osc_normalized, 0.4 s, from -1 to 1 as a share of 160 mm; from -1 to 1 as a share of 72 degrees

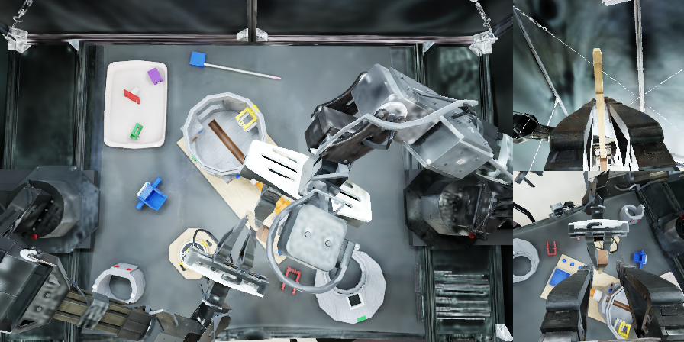R -19 -22 403, -55 39 -74, 40 90 18, 25. L -25 8 253, 91 -40 6, 39 90 17, 7. Camera 7 6 846, 10 -2 -99, 0 -100 2

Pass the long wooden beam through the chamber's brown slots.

[-0.033, 0.023, -0.041, 0.000, 0.000, 0.000, 0.19, 0.000, 0.000, 0.000, 0.000, 0.000, 0.000, 1.00]
